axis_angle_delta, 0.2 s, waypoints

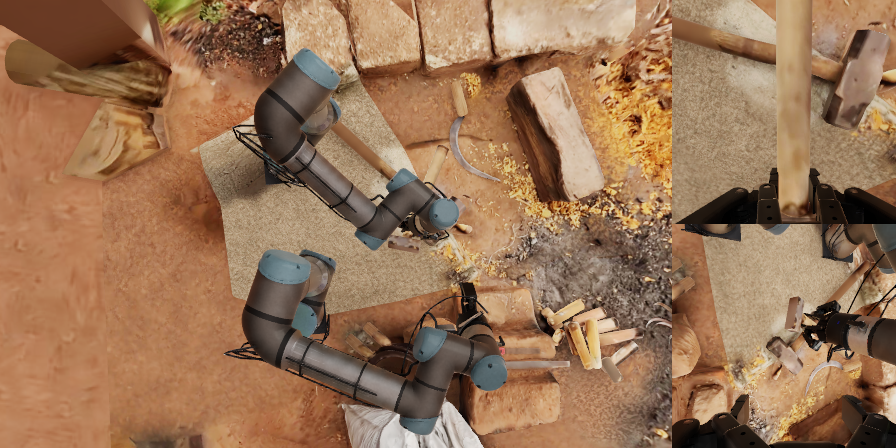R 445 -191 520, 5 39 -92, 2 92 39, 87. L 355 -15 244, -18 -15 -97, 86 -50 -9, 29. Camera 137 36 2050, 0 -1 -100, 100 -8 0

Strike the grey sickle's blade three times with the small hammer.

right position: 0.0 0.0 0.0; gripper: 8.8
left position: 0.5 1.6 2.2; rotation: -0.43 -0.23 -0.87 17.1; gripper: 0.0
